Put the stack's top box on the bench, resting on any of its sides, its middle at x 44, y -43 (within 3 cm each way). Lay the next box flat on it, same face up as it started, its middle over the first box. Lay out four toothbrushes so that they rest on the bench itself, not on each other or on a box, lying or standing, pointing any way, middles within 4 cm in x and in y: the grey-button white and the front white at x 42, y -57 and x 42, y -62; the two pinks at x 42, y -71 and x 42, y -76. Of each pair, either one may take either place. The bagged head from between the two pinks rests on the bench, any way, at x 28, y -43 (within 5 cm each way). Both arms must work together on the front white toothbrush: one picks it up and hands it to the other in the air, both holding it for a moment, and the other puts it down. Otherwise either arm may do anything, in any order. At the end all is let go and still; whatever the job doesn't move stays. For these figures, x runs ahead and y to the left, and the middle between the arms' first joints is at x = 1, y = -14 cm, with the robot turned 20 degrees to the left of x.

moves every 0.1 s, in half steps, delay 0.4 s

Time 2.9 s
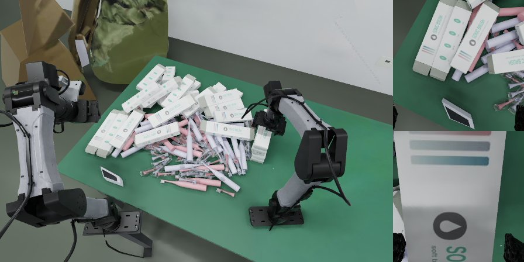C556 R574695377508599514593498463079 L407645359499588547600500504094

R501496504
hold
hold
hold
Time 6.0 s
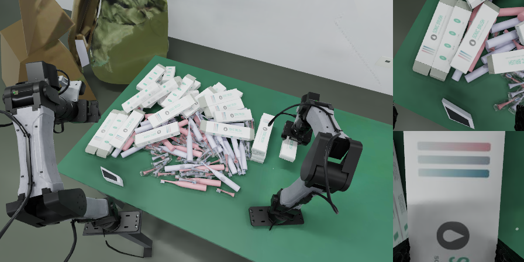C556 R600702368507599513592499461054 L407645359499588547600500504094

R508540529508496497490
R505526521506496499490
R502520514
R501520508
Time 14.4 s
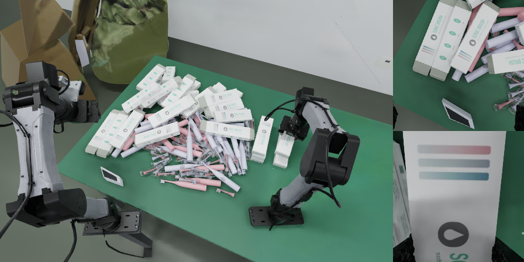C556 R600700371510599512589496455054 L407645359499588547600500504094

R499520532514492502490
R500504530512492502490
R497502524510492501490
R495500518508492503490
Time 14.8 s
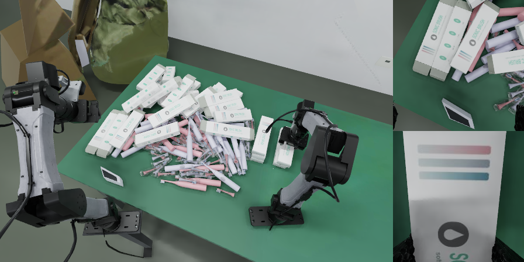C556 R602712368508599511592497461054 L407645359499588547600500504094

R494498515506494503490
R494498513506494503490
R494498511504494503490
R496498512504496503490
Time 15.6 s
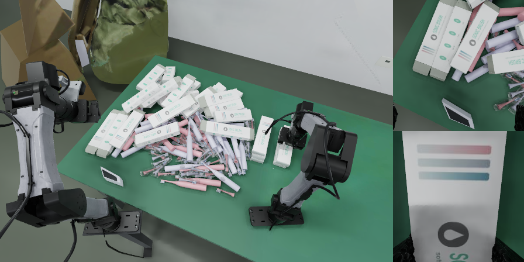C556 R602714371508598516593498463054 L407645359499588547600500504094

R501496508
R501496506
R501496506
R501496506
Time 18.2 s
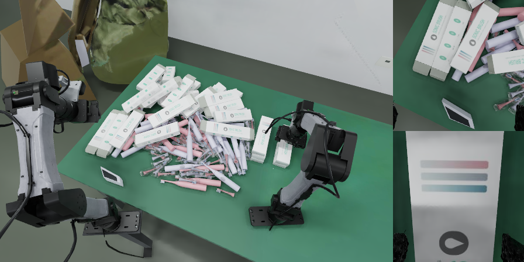C556 R602713374508598520593500464076 L407645359499588547600500504094

R481434475496468501500
R455404461500446502500
R431390445504430501500
R397426416502422502488
R371468398497420504488
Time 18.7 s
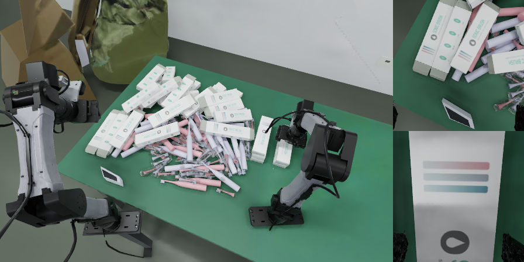C556 R602712374507598519594500466076 L407645359499588547600500504094

R362508383493422503487
R363530375490426503493
R368530382492430503489
R373526386496432501492
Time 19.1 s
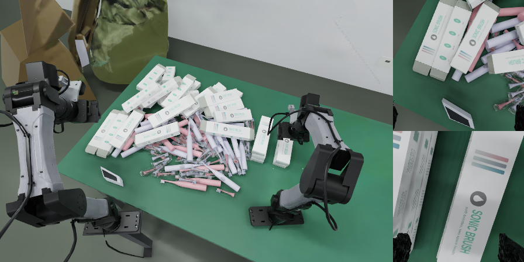C556 R593695369502596528600499494068 L407645359499588547600500504094

R379524389496436501488
R383526388496440501492
R388530397496444499490
R395536404496450497493
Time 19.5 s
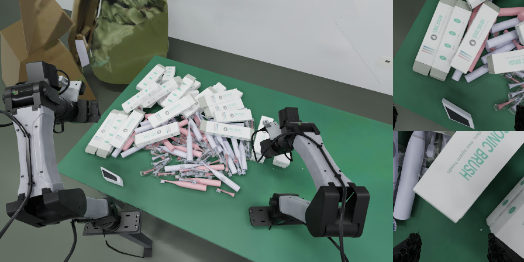C556 R570696352491596526594500534053 L407645359499588547600500504094

R409542432499460496500
R420542464505470497500
R452534495507488497500
R478524509506498499500
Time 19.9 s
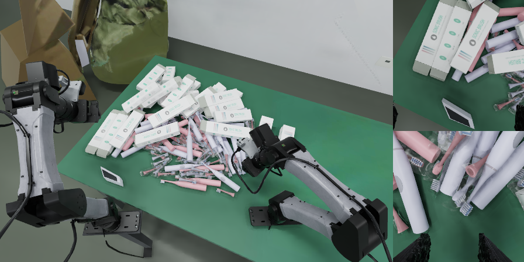C556 R547698335478595520572502569039 L407645359499588547600500504094

R496514512508504499500
R503512508507504497500
R505514507505504497500
R507514505505502497500
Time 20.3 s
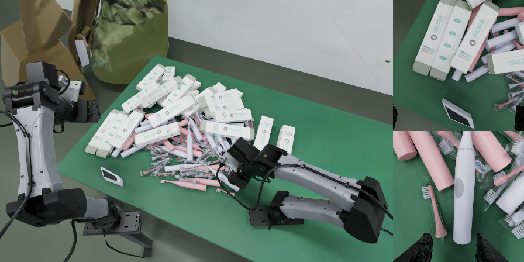C556 R534702327475596514557503582037 L407645359499588547600500504094

R506512503
R504506503
hold
hold
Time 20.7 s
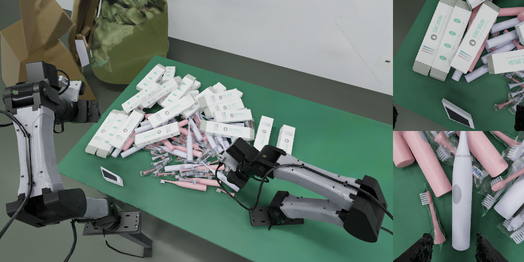C556 R533703328475596516558502581037 L407645359499588547600500504094

hold
hold
hold
R502526500
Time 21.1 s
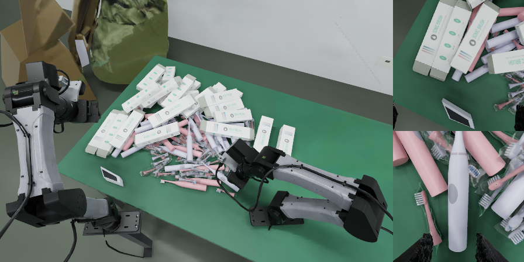C556 R534704329476596517559500581037 L407645359499588547600500504094

R502550500
R502572502
R497576510500498502500
R488562514
R484550514505496507500
R482524515505496509500
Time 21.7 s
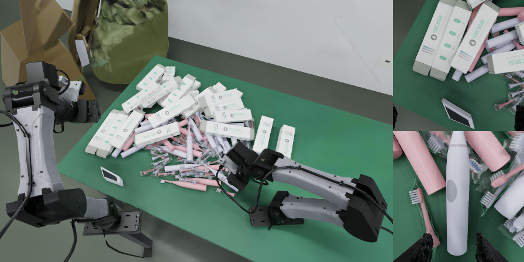C556 R535709328478596516559500581037 L407645359499588547600500504094

R484508514505496507500
R486498510503498507500
R491498507
R495500503
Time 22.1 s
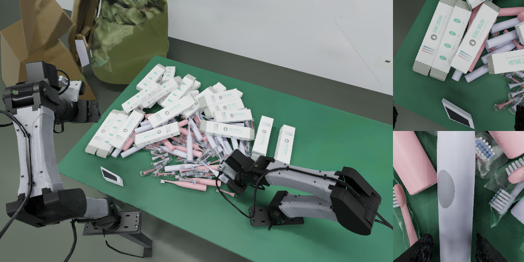C556 R536721328479597515559500581037 L407645359499588547600500504094

hold
hold
hold
hold
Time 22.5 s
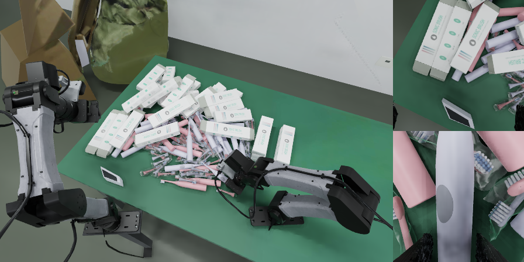C556 R534721329476596518559499581037 L407645359499588547600500504094

hold
hold
hold
R498500498498498500464
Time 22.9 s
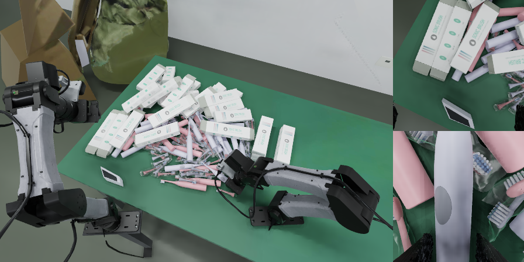C556 R535721329477596518558499581037 L407645359499588547600500504094

R498500500500500500464
R500498500500500500478
R500498500500500500477
R500498500500500500477
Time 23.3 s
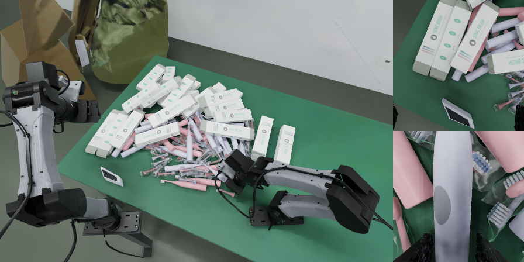C556 R535721329477596517558499581030 L407645359499588547600500504094

R500468500
R500436500
R502394502
R508368503
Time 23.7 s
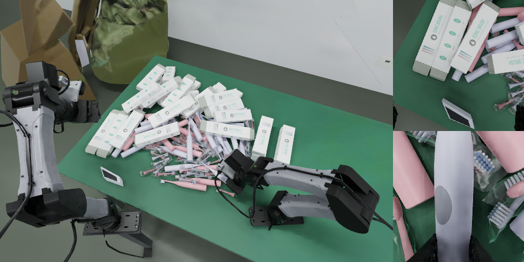C556 R535721329477596517558499582024 L407645359499588547600500504094

R552376504496512497490
R595398502491526493490
R641438503485538490490
R660466501483544489490
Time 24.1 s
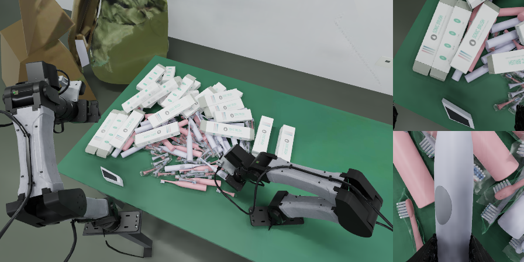C556 R533711331475595519558499581024 L407645359499588547600500504094

R663484502485542492490
R653486502487534494490
R643484507490530499490 L529526492502520498492
R637486514494526501490 L559550484502540498492
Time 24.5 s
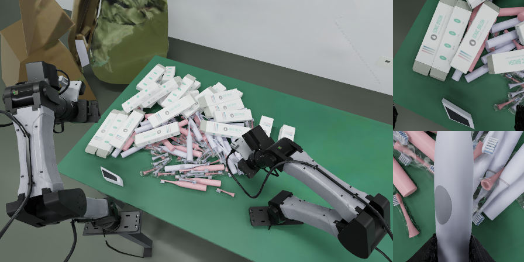C556 R547695337478595524574500567024 L407645359499588547600500504094

R635494516494528501490 L597576476507564497484
R635500518496530501490 L620576479515582496488
R637506520498536500490 L630578483521590493482
R642506523503542496490 L631578487524594491487
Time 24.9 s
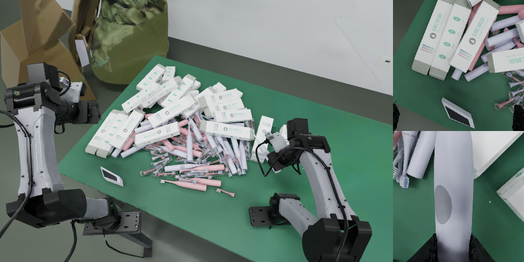C556 R576693341490596525592500538024 L409649358500589545600499501089

R644524525503546494490 L633578489524596489482
R646540525503550492490 L635578489524596489488
R616568519501552492490 L635578488524596487482
R593588516499554490490 L635578488524596485488
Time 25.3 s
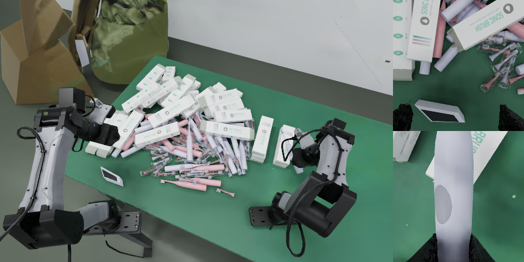C556 R600696341493598518599504513024 L426666351519590539593496464067

R557586510500544488490 L624578492522592485486
R532586503499534492490 L616584497520588485492
R520568501499524492490 L596586504518580485500
R520556503501516492490 L582582508516574484500
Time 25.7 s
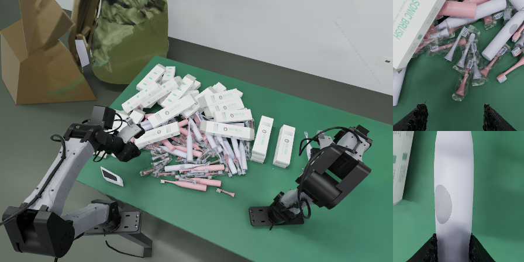C556 R620706344498598519599504487024 L445683345539588527566494425043

R516534502501510492490 L557546512516552484500
R510520499499508494490 L539514510514534484500
R507510497499506496490 L526492504512520486500
R503508494496506497490 L521492497508514489500
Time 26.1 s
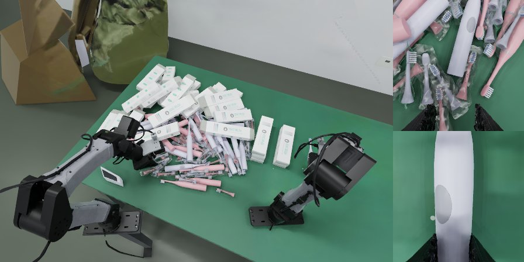C556 R624718344502598518596503473024 L459700342549586510529494405033

R499508492496506499490 L515494494503510490500
R497510490494504501490 L514496490499508492500
R496508489496504501490 L512496490499506494500
R495506493 L507498493
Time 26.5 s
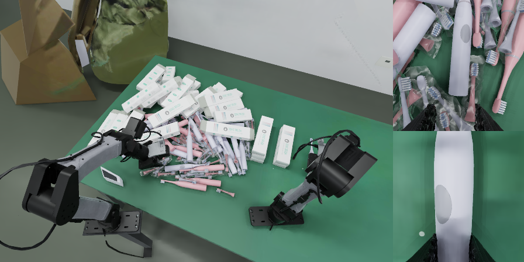C556 R626721345505598520596501472024 L463704345553584507515499401033

R497504495 L505500495
hold
hold
hold
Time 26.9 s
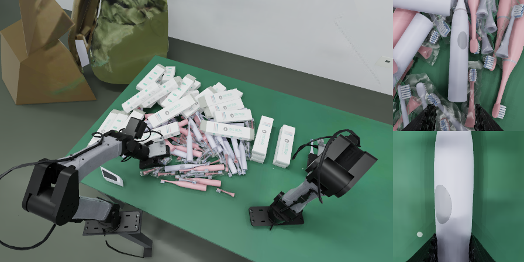C556 R626722345505598519595501470024 L465704344556583506511500401033

hold
R500500500500500500521
R500500500500500500521
R500500500500500500518
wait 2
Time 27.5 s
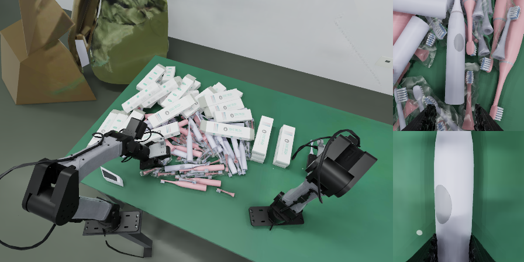C556 R626722344505598518595501469025 L465704344557582505510499401033

hold
R494462499 L508522503
R488424496 L518546505
R484372498 L521562507
R482332497 L518568513
R479372495 L510554518
